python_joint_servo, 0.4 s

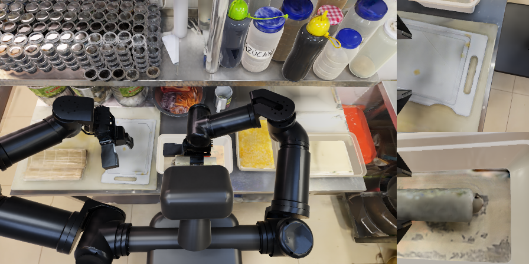R joints 85 -167 -72 -106 -103 72 -14, 308 -13 44, 1 0 -100, 100 -2 1, 55. L joints 37 113 29 -122 -4 -34 -67, 330 278 174, 0 0 -100, -17 98 0, 66. Camera -16 3 1067, 41 -2 -91, -1 -100 2
right.servo_j([1.492, -2.921, -1.260, -1.858, -1.792, 1.250, -0.252])
right.gripper.move(0.055)
left.servo_j([0.642, 1.976, 0.502, -2.136, -0.073, -0.588, -1.171])
left.gripper.move(0.066)

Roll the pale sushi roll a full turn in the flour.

right.servo_j([1.532, -2.938, -1.229, -1.812, -1.672, 1.221, -0.165])
right.gripper.move(0.050)
left.gripper.move(0.067)
